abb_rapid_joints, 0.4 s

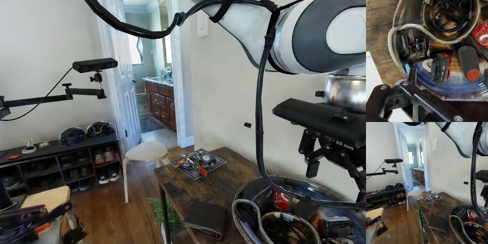R joints -14 34 -7 -91 5 125 -10, 655 -236 139, -1 0 -100, 24 97 0, 88. Camera 299 -366 389, 39 86 -33, 90 -43 -6
MoveAbsJ [-14.2,34.5,-6.9,-90.6,5.0,125.5,-9.5], vmax, fine, tool0;
g_MoveTo 87.7;

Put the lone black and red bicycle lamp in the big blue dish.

Stop;
